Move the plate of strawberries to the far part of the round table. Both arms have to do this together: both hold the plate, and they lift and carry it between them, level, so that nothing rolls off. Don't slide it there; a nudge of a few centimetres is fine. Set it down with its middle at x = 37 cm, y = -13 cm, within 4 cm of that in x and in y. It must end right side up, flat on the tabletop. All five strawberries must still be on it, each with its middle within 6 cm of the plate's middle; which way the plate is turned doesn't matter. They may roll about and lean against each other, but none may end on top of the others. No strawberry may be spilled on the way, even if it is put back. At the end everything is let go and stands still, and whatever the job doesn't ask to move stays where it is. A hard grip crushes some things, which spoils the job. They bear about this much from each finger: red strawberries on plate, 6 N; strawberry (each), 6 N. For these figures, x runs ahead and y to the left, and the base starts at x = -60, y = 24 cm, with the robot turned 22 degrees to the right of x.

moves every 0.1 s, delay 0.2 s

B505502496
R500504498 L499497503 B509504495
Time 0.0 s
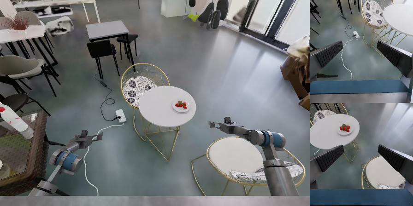C545 R596688394499568574600501500092e601639250 L404699384502567575600499498092e395641238 E500545

R499504498 L499497503 B514505494
R500503499 L499498502 B517507493
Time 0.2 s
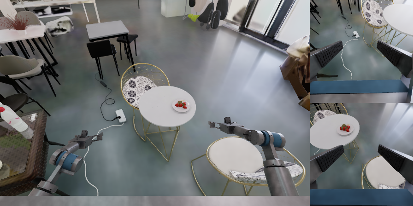C545 R596688394499568574600501500092e601639250 L404699383502567575600499498092e395641238 E500545

R500502499 L500498502 B518507492
L500498502 B518507492
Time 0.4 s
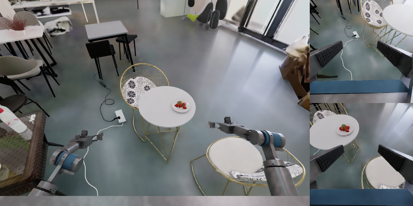C545 R596688394499568574600501500092e601639250 L404699383502567575600499498092e395641238 E500545

B518507493
B518507492
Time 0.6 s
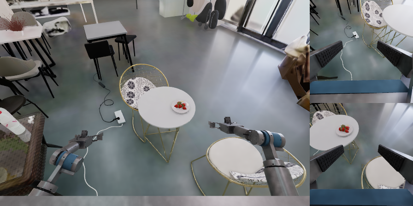C545 R596688394499568574600501500092e601639250 L404699383502567575600499498092e395641238 E500545

B519507492
B519508492
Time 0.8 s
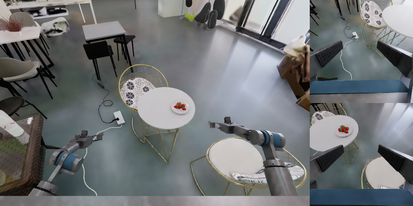C545 R596688394499568574600501500092e601639250 L404699383502567575600499498092e395641238 E500545

B519508492
B519508493
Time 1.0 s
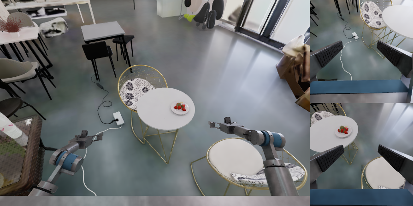C545 R596688394499568574600501500092e601639250 L404699384502567575600499498092e395641238 E500545

B518507493
B518507493
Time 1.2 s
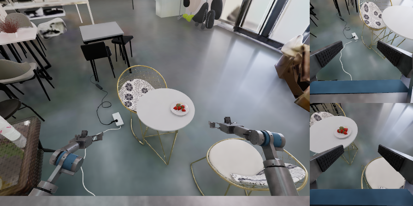C545 R596688394499568574600501500092e601639250 L404699384502567575600499498092e395641238 E500545

B518507493
B518507492
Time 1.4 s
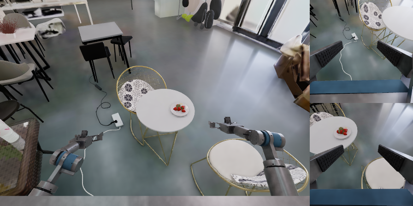C545 R596688394499568574600501500092e601639250 L404699384502567575600499498092e395641238 E500545

B518508492
B518508492
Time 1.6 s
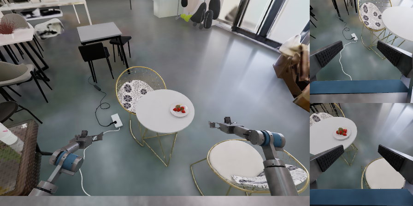C545 R596688394499568574600501500092e601639250 L404699384502567575600499498092e395641238 E500545

B518508492
B519507493
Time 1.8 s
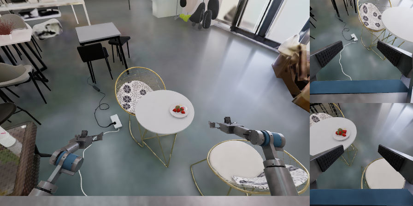C545 R596688394499568574600501500092e601639250 L404699384502567575600499498092e395641238 E500545

B519507493
B519507493
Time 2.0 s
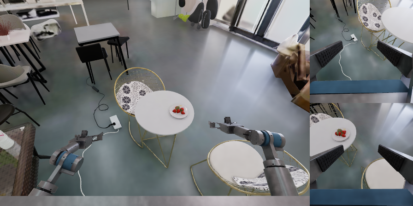C545 R596688394499568574600501500092e601639250 L404699384502567575600499498092e395641238 E500545

B519507493
B518507492
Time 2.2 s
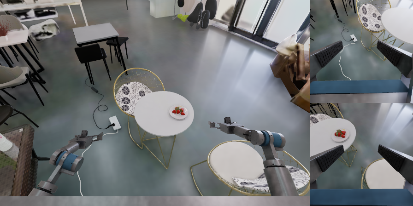C545 R596688394499568574600501500092e601639250 L404699384502567575600499498092e395641238 E500545

B518507492
B518508492
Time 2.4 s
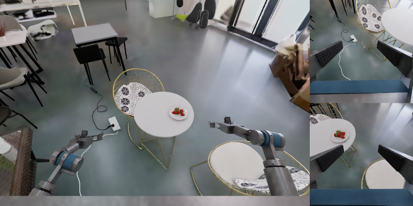C545 R596688394499568574600501500092e601639250 L404699384502567575600499498092e395641238 E500545

B518508493
B518508493
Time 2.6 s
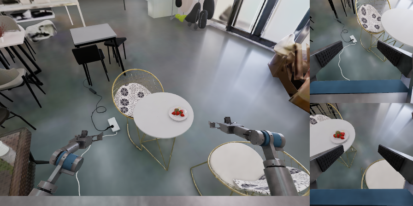C545 R596688394499568574600501500092e601639250 L404699384502567575600499498092e395641238 E500545

B519507493
B519507493
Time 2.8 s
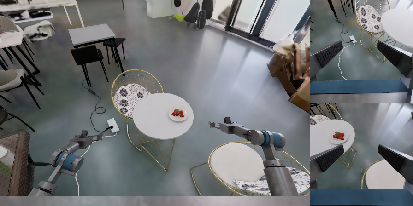C545 R596688394499568574600501500092e601639250 L404699384502567575600499498092e395641238 E500545

B519507492
B518508492
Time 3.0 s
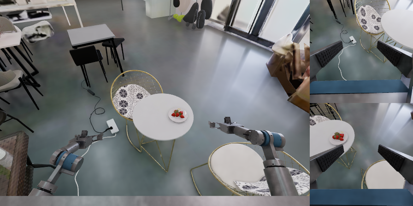C545 R596688394499568574600501500092e601639250 L404699384502567575600499498092e395641238 E500545

B518508492
B518508492
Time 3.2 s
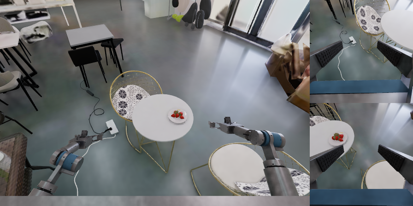C545 R596688394499568574600501500092e601639250 L404699384502567575600499498092e395641238 E500545

B518507492
B518507493
